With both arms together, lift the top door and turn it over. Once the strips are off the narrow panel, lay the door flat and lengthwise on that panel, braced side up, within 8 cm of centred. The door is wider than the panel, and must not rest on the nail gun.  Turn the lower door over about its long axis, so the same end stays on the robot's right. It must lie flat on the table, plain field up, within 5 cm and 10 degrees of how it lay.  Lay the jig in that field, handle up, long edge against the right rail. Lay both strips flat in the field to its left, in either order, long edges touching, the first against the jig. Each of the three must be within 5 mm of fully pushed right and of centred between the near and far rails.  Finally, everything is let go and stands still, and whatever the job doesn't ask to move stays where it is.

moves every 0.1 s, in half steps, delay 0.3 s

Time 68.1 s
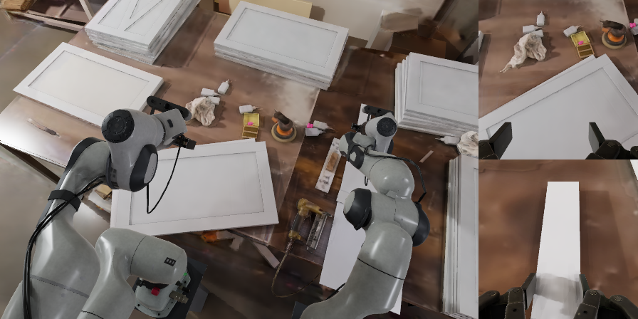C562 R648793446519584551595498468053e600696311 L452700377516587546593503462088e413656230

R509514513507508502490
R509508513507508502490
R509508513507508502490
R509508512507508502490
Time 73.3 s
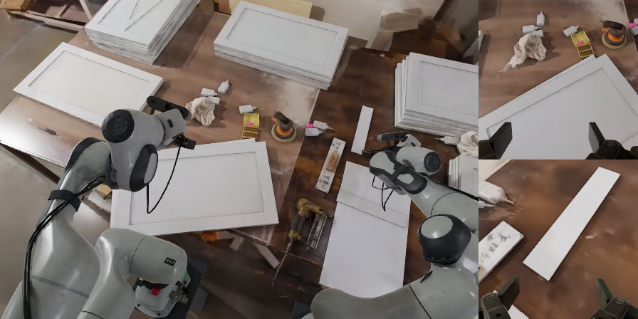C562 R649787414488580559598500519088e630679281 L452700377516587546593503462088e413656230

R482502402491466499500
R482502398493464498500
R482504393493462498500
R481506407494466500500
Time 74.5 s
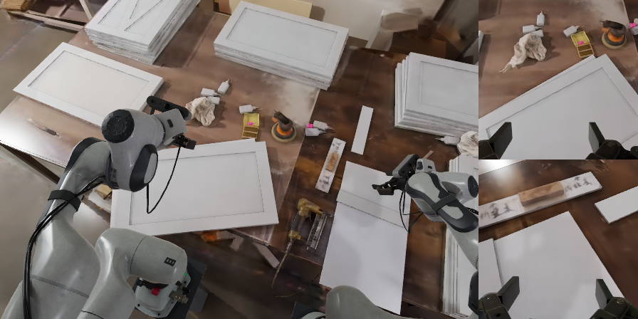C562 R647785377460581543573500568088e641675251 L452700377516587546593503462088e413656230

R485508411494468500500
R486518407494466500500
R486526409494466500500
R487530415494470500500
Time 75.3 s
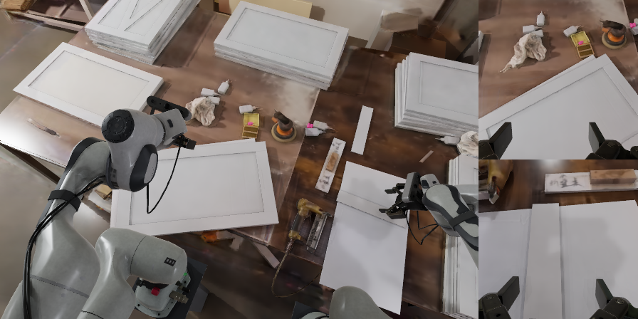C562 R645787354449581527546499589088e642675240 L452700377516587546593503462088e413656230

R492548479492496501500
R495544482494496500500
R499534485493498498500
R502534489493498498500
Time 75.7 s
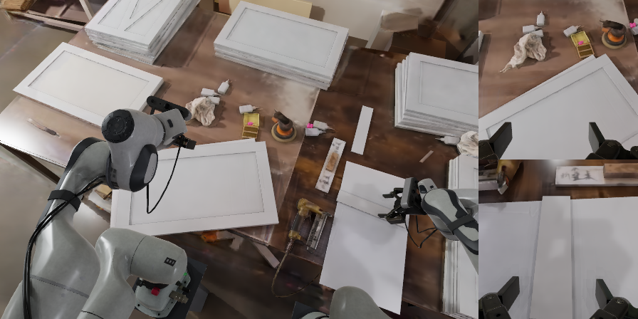C562 R644791351447581525542499591088e643677239 L452700377516587546593503462088e413656230

R503536492493500498500
R503538492493500498500
R504536494493500498500
R504532494495500498500
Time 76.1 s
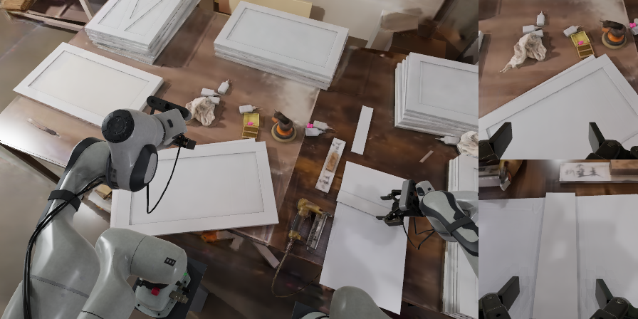C562 R644794350446581524541500591088e643678239 L452700377516587546593503462088e413656230

R504526494
R504524494495500498500
R505522492493500498500
R505522492493500498500
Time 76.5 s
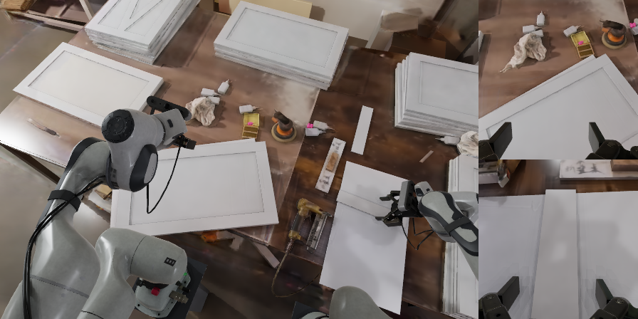C562 R643795350446581524541500591088e644679239 L452700377516587546593503462088e413656230

R502520493493500498500
R500514496
R499506498
hold
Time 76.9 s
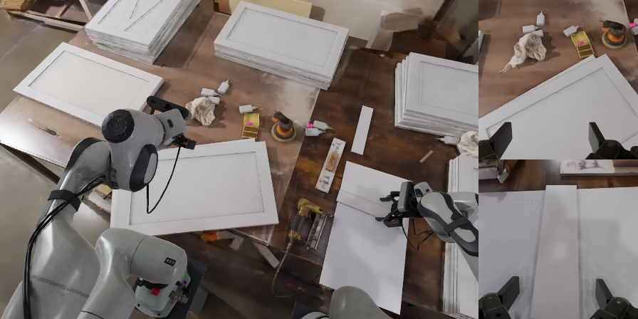C562 R644797350447581523540500592088e644680240 L452700377516587546593503462088e413656230

R499496498
R499496496
R499496496
R499496498
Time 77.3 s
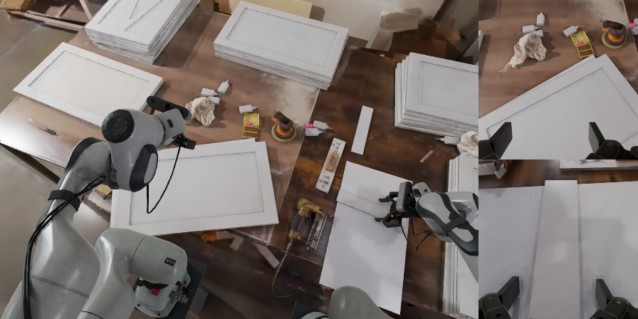C562 R644799350447582522541502591088e644681241 L452700377516587546593503462088e413656230

R499496498
R499496498
R499496498
R499496498
R499496498500500500460 L489508504498498501500
R501496497500500500460 L478514509
R501498497500502500460 L460526513494494500500
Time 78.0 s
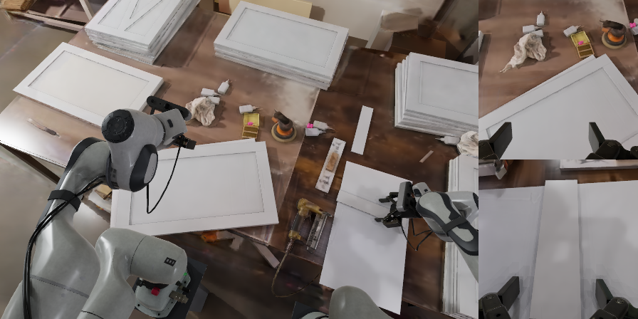C562 R644799349447582521541503591088e644681241 L452700377516587546593503462088e413656230

R500498496500502500460 L445534519492494501500
R496504491500500500474 L434542523493492503500
R496506491500500500478 L431546527491492504500
R496476491500500500478 L431546527491492505500
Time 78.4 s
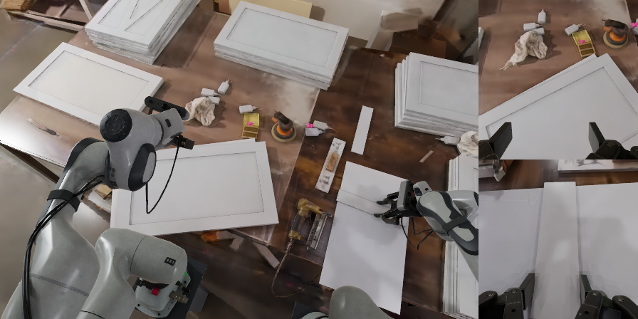C562 R644798350447582522541502591055e644681241 L449702378516588545593502464088e413655230

R496446491500500500478 L434546528491494505500
R497442493 L448534522495496504500
R505428518499510498490 L450532521495496504500
R511422541499522498490 L448534520495496504500
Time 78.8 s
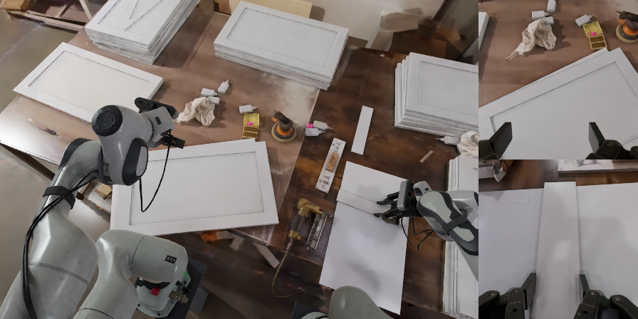C562 R644797350447582522541502591053e644680240 L440708380513590541595500469088e416652233

R508432542499520498490 L453528518495496504500
R511450562502528499490 L449530518495496504500
R518468579502536499490 L445534519493496505500
R516480575502534499490 L451528519495496504500
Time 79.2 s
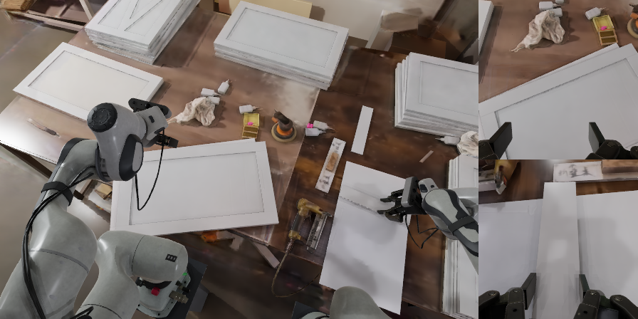C562 R646790352448582524546503589053e643678238 L434713382512592538596499472088e417648236

R518488585502536499490 L447532518493496505500
R525490593502540499490 L443534520493496505500
R527488582502536499490 L450526519494496507500
R529486587502538499490 L448530520493496505500
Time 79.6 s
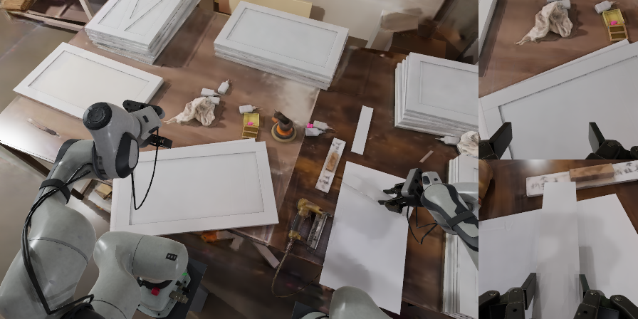C562 R647786360453582532559502581053e642676241 L428718384511593536597498475088e419645240

R534486594501542497490 L443532520493496505500
R532486582501536497490 L449528518493496505500
R534486588499536498490 L446532516493496505500
R536484593499540498490 L444534517491496505500
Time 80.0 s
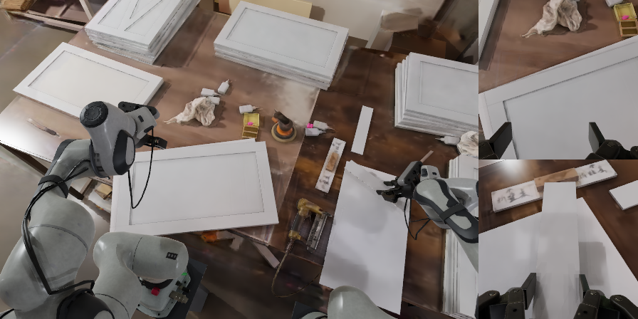C562 R650786371459582540573502569053e642677246 L422723385510594533598497479088e420642244

R535484581501536497490 L450530515494496507500
R535484585501538497490 L446534516494496507500
R535484591501542497490 L444538515491494505500
R534482577501536497490 L449532513493496505500
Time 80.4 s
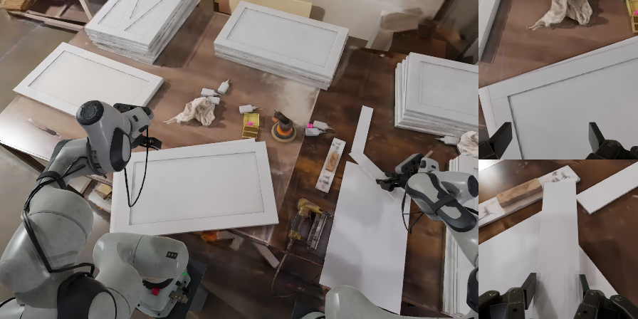C562 R653787383467582547584503554053e641678254 L416728386509595530598497482088e420638249

R534482583500538496490 L446534515491496505500
R537480591501540497490 L443538513491496505500
R535480579501536497490 L449532513493496505500
R535480585501538497490 L447536512491496505500
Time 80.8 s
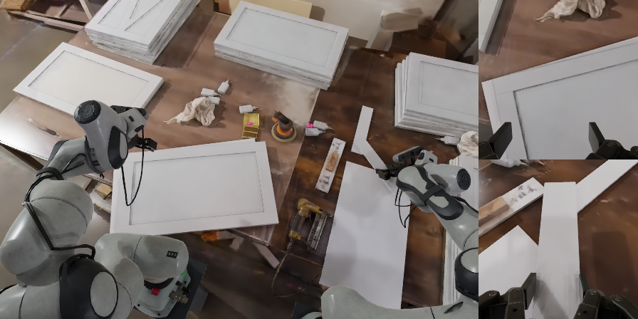C562 R656787394477582552592502538053e639678263 L411733387507596526599496486088e421635255

R537480591501540497490 L444540511491496505500
R535480579501536497490 L450534511491496505500
R534480588502538495490 L448538509491496505500
R534480594503540497490 L445542508491494505500
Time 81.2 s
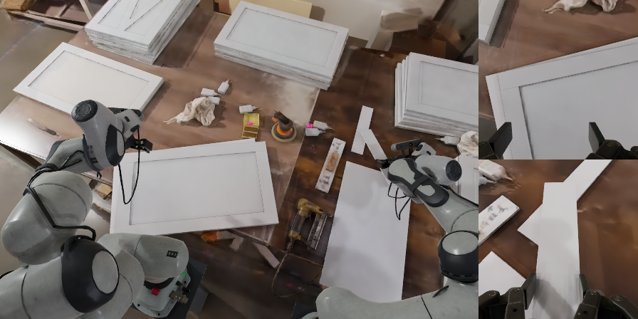C562 R659787404486582555598502521053e634678273 L405738388506597523599496490088e421633262

R532480582503534497490 L452536508493496505500
R532478588503536497490 L449540507491496505500
R535480596505540496490 L448544505491496505500
R531482587505536496490 L455536506493496505500
